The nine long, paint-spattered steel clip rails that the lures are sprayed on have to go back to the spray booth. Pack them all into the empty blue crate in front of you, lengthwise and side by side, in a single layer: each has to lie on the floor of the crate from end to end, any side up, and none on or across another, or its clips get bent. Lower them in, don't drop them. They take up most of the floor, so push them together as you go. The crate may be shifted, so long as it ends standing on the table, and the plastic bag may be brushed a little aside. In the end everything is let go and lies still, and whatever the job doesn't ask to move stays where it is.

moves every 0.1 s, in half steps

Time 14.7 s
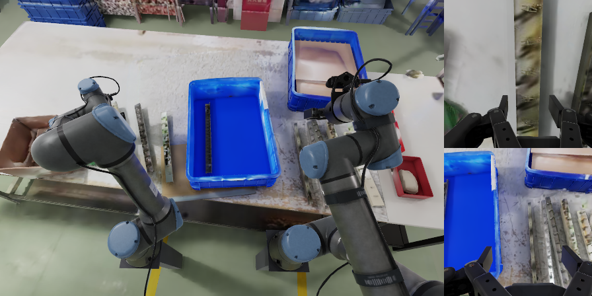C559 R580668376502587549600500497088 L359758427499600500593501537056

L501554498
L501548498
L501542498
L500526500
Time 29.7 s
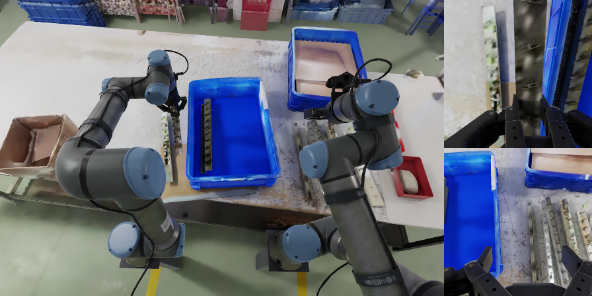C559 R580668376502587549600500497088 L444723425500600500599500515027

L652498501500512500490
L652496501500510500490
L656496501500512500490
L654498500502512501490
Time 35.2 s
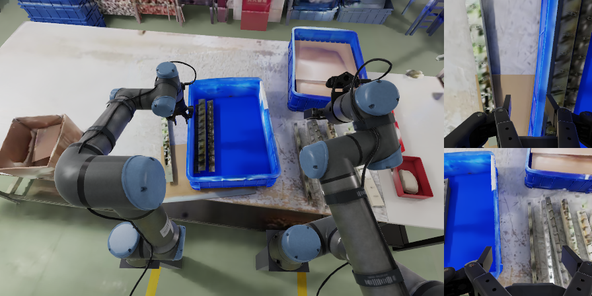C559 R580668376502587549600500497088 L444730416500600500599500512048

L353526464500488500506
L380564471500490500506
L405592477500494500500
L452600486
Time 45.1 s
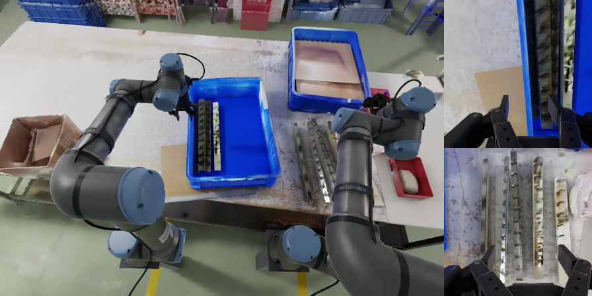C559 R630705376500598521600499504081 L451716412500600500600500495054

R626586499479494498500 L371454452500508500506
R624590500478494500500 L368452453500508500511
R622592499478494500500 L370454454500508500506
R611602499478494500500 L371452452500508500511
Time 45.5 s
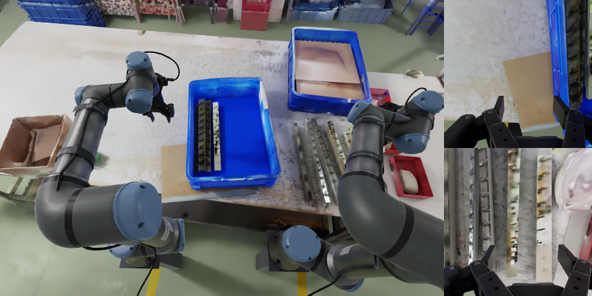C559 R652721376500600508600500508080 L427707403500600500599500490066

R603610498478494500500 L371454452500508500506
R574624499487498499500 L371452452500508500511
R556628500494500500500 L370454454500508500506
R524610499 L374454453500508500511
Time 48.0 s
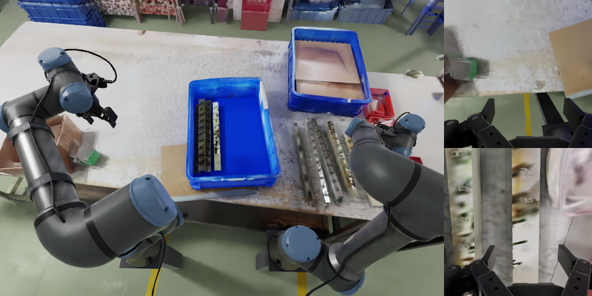C559 R667759376500600500600500510080 L381690386500600500598500480087

R504564500
R503558499
R500550500
R500548500
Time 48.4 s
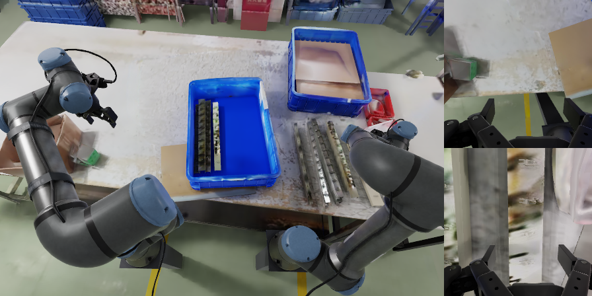C559 R668769376500600500600500510080 L381690386500600500598500480087

R500532500
R500520500
R500506500500498500477
R498504499500498500477
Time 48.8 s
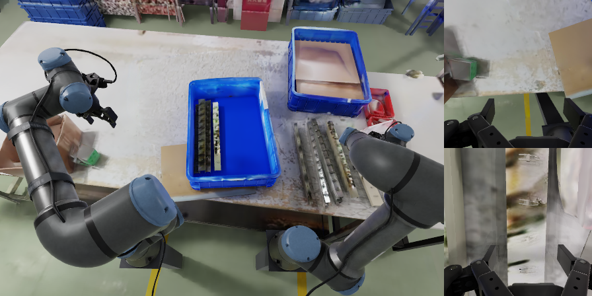C559 R668772376500600500599500510072 L381690386500600500598500480087

R498500499500498500460
R500498500500500500460
R500498500500500500460
R500498500500500500460
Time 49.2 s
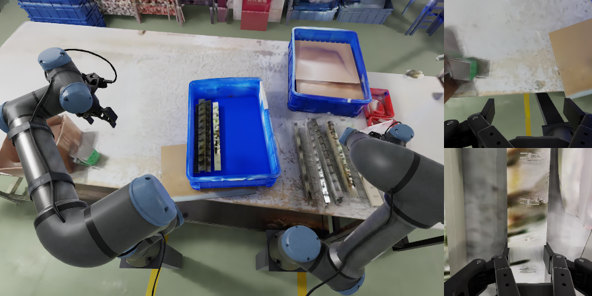C559 R667773376500600500599500511043 L381690386500600500598500480087

R500498500500500500460
R500498500500500500460
R500494500
R500492500
R501468503
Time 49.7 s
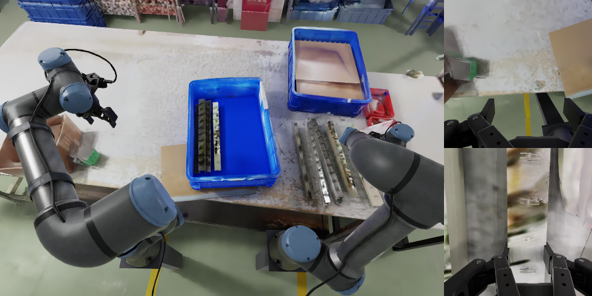C559 R667772376500600499599500511043 L381690386500600500598500480087

R501446503
R501406503
R500382500
R498358504
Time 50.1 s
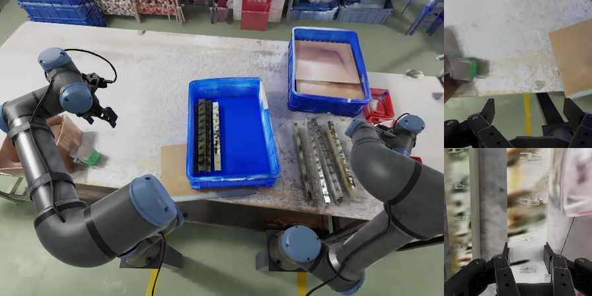C559 R667755376500600499599500511043 L381690386500600500598500480087

R497354503
R471360512
R447368519
R404406531
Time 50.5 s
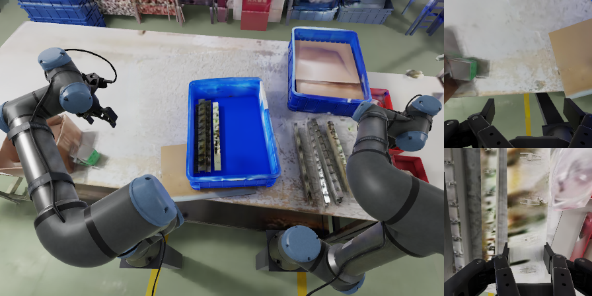C559 R661731378500600499599500511043 L381690386500600500598500480087

R382436537503502499490
R360476543
R358488542500504500490
R358500544
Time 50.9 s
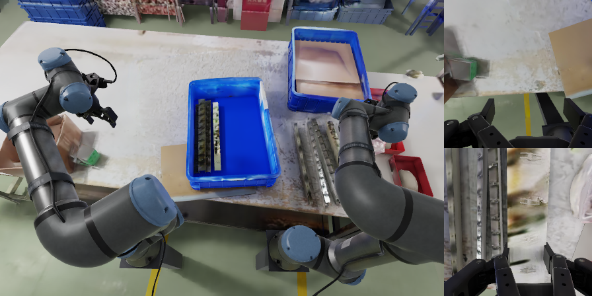C559 R638726385500600500600500509043 L381690386500600500598500480087

R358498544
R358500544
R356498543
R356500543500502500490
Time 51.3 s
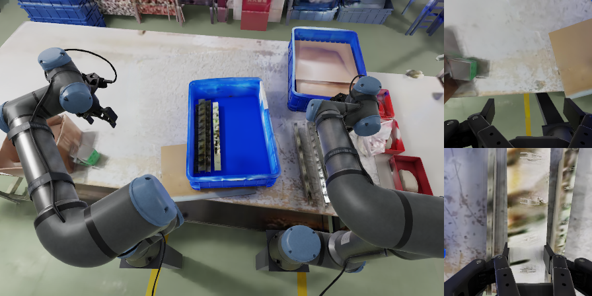C559 R612726392500600499600500509043 L381690386500600500598500480087

R356498543
R358500544
R358500542502502501490
R358500542
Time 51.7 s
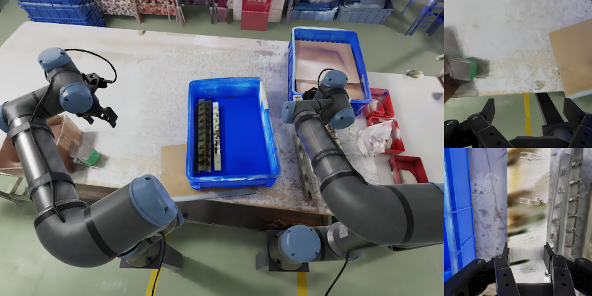C559 R587726400500600500600500507043 L381690386500600500598500480087

R356500543
R356500543500502500490
R356500543
R356500543
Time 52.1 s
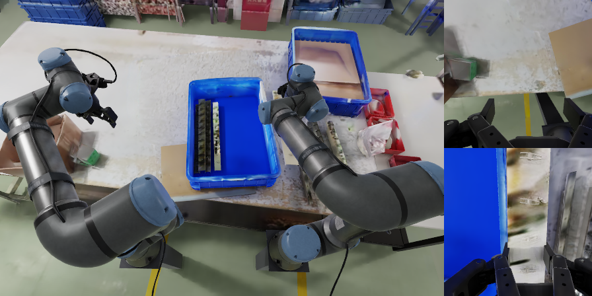C559 R561726408500600500600500506043 L381690386500600500598500480087

R356500543
R357500541500502500490
R357500541
R357500541
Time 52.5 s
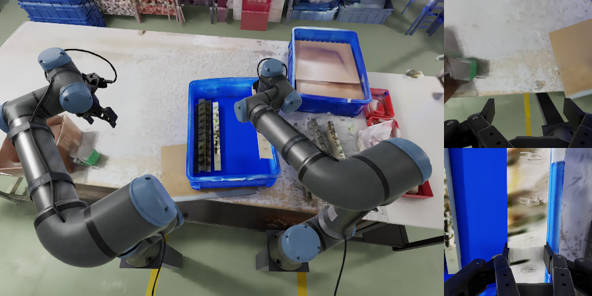C559 R536726415500600500600500505043 L381690386500600500598500480087

R356500543500502500490
R358500542
R357502541
R379516534500502500490
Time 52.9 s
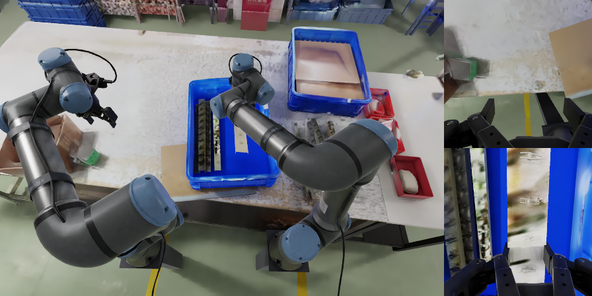C559 R511726423500600500600500504043 L381690386500600500598500480087

R401532530
R448536515
R473530508
R496516500
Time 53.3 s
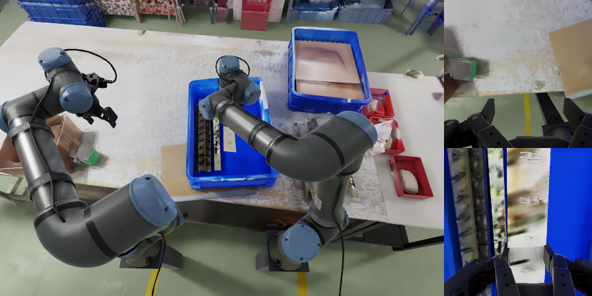C559 R501731426500600500600500503043 L381690386500600500598500480087

R496510500
hold
hold
hold
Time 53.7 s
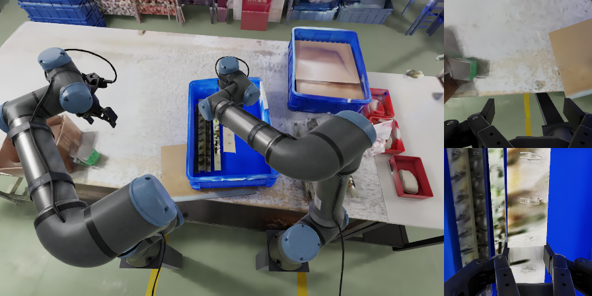C559 R501732426500600500600500503043 L381690386500600500598500480087

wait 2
R500520500
R498542499
R498578499
R496596498
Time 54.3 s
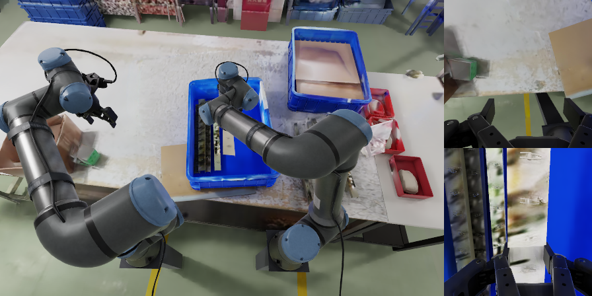C559 R501741426500600500600500503043 L381690386500600500598500480087

R498606499
R498600499
R500584500
R500572500
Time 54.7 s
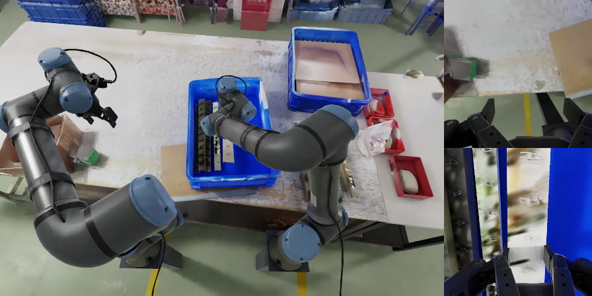C559 R500758426500600500600500503043 L381690386500600500598500480087

R500560500
R500558500
R494544500
R485532500
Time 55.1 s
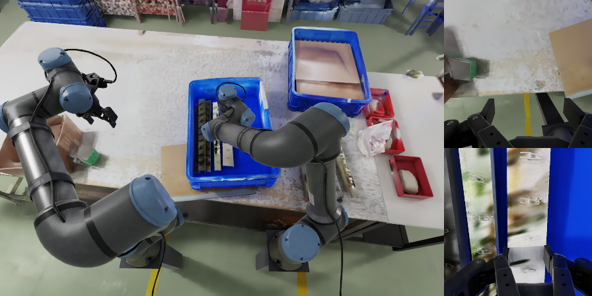C559 R500768425500600500600500503043 L381690386500600500598500480087

R478514500
R478506500
R485498500500500500514
R493498501498500499508
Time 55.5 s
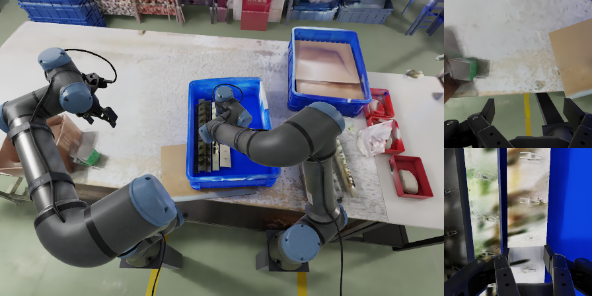C559 R497769425500600500600500503046 L381690386500600500598500480087

R499498502498500499508
hold
hold
hold
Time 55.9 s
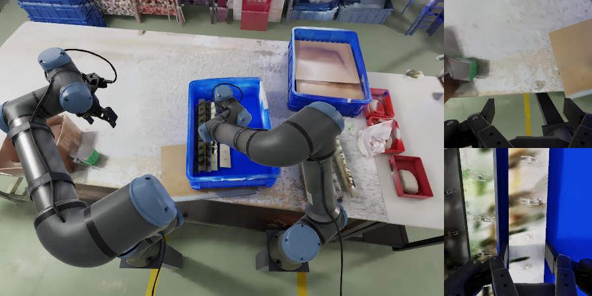C559 R497769425500600500600500503051 L381690386500600500598500480087

hold
R500494500
R500490500
R500458500
R500430500
R500386500
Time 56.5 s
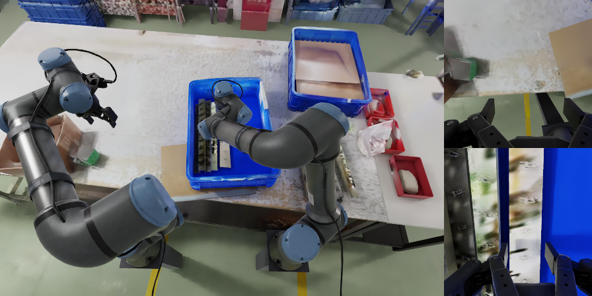C559 R497761425501600499600499503051 L381690386500600500598500480087

R502366501
R524354495
R548360490
R590394477
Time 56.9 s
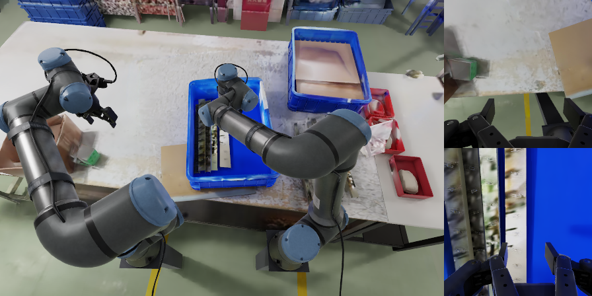C559 R502737424500600499600500503051 L381690386500600500598500480087

R614420472
R637464464
R641482464
R646496462
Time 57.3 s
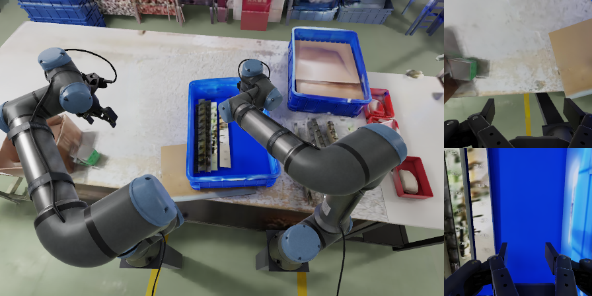C559 R526730418500600499600500503051 L381690386500600500598500480087

R646496464
R646496464
R644498463
R645498461
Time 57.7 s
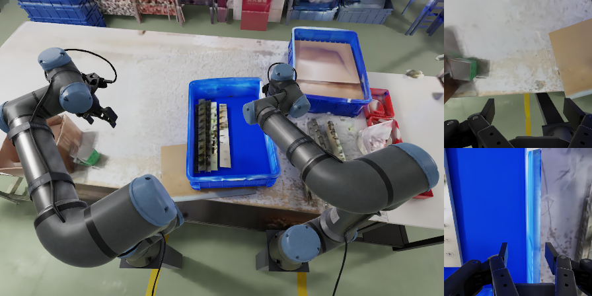C559 R552730411500600499600500503051 L381690386500600500598500480087

R644498463
R646498464
R646498464
R646498462
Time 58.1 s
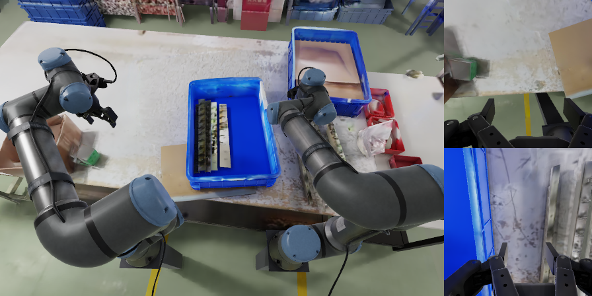C559 R578730405500600499600500503051 L381690386500600500598500480087

R646498462
R646498464
R644500463
R644500463
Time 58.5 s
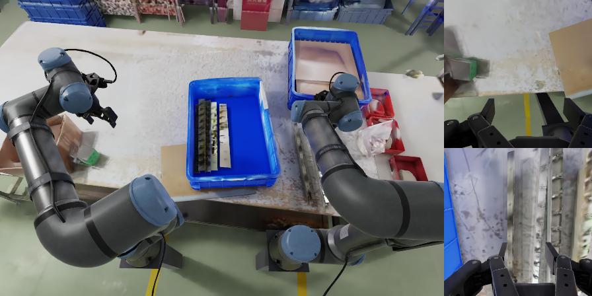C559 R605730398500600499600500503051 L381690386500600500598500480087

R646500464
R646504464
R646510464
R629540468
